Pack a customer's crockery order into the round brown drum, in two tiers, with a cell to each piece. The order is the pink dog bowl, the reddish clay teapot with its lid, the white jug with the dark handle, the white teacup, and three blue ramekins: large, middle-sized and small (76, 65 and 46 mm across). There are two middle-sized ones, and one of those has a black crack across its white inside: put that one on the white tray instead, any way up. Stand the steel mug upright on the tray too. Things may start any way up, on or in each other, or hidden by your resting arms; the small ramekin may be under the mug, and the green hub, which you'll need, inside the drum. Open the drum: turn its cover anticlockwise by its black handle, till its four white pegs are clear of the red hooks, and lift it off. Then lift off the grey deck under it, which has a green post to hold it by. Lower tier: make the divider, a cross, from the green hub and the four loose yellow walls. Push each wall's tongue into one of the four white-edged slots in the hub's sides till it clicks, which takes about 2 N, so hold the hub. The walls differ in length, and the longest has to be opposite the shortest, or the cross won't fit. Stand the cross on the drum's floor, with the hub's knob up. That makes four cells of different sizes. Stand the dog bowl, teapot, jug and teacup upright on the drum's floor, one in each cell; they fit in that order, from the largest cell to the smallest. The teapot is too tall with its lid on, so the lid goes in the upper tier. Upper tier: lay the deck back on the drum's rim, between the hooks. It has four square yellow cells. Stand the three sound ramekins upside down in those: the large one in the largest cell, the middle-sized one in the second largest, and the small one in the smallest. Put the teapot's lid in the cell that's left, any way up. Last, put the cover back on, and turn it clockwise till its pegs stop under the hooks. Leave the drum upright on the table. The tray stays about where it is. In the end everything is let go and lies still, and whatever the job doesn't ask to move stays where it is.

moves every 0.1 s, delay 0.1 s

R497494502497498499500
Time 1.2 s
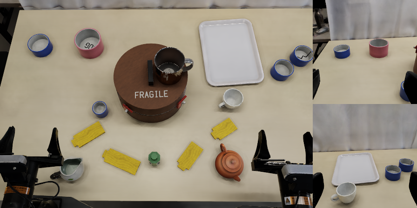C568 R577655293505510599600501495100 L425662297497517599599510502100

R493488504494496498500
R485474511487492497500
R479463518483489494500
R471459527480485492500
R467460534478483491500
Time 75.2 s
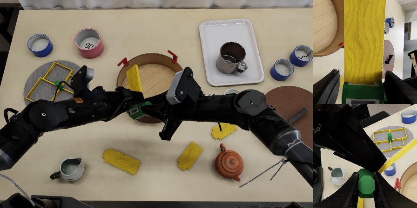C568 R495646306412542521534527590018 L489651312570559541564423503053

R498500493499497500490 L496498507501496499500
R498500494499497500490 L493495503501496499500
R499501496 L489492500
R501501499499500499490 L484488493501500502500
R503501502498502500490 L479487487502503504500
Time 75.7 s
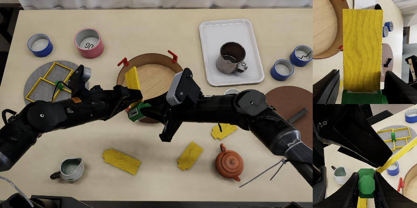C568 R495646305411542518532528590018 L487650313569558544563422504053

R513500509490510501490 L486502480503513512515
R523499516483517503490 L495515476504521519515
R534500521474525506490 L501530474507529525508
R540502523469530508490 L504539473508535529500
R544503522466533510490 L503544473508538530500
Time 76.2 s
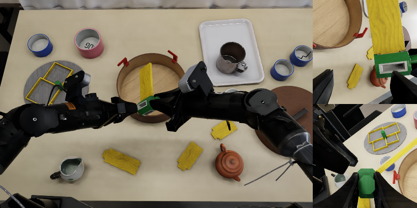C568 R502645310413542527546547576018 L483655305564569532576436486067

R545503521466534511490 L500543474508539530500
R546504520467534513490 L496540476508540529500
R546504519468534514490 L493538477508541528500
R547505516469535515490 L489536479508541527500
R547505514470535516490 L487534480507542526500
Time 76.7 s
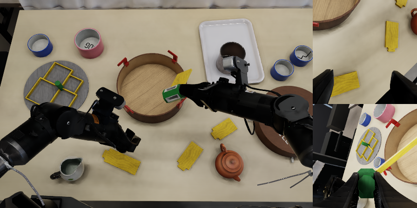C568 R520645317422543545556580521018 L483672294544589510573470439067

R546506512472535518490 L484531483506542526500
R546506511473534519490 L483529485506542526500
R537506508479528515490 L481526489506542526500
R528505505485521511490 L480524491505542525500
R517504503492513506490 L479521495504542525500
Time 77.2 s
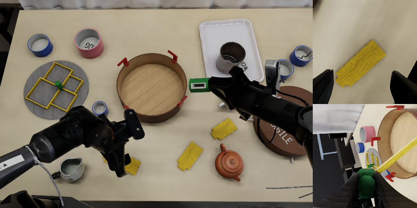C568 R536646321433544560532590469018 L477685287515599501532496405067

R510504502496507502490 L479518496504543525500
R506504502499504500490 L480514500503542525500
R505504502500503499490 L481512503503541525500
R505503502500503499490 L485507505503532520500
R505503502 L488504505502524516500
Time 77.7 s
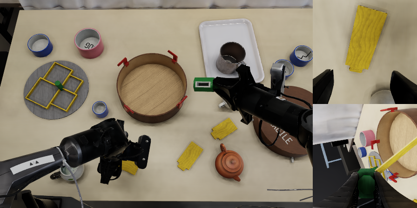C568 R538646321435545562526589463018 L471692286485599506476502403067

R504502502 L492501504501514509500
R503502501 L494499503501507506500
L496498502500503503500
L496498501500502503500
L496498501500501503500
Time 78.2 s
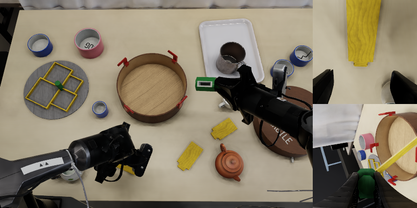C568 R539647321437545563526589462018 L469693287479597510461501408067

L496499501500501503500
L497499501
L498499501
hold
hold
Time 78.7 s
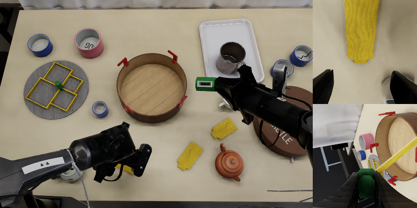C568 R539647321437545563526589462018 L468693287476597510460500408067

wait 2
L501504501
L501508502
L501517503
L501524504501499499500
L500530503
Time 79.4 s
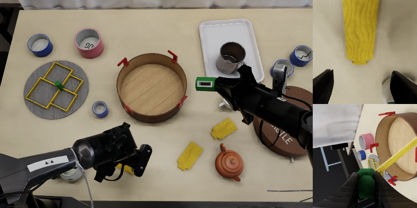C568 R539647321437545563526589462018 L468695287475596509459498409067

L500531502
L500529502
L500526501
L500521501
L500518500
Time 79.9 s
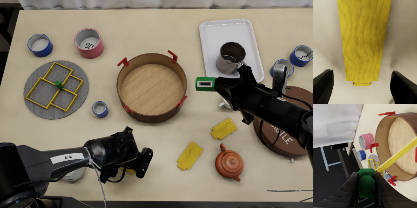C568 R539647321437545563526589462018 L468706288475596510458499409067

L500513500
L499509500
L499506500
L499504500
L498503500
